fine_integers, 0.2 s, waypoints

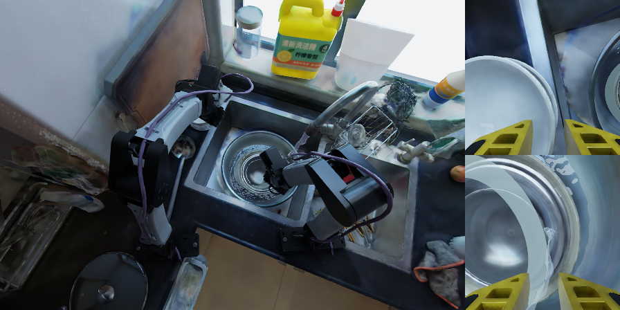R 217 -152 117, 22 -5 -98, -69 -71 -12, 21. L 421 68 282, 35 -11 -93, -57 -81 -12, 23. Camera -6 16 969, 37 -1 -93, -6 -100 -1
21728,-15192,11716,-28523,11750,-3398,2087,42112,6835,28211,-29242,9636,-5787,2344

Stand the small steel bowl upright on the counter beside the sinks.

21929,-15088,11525,-28516,11910,-3294,2011,41959,6852,28386,-29294,9581,-5719,2398
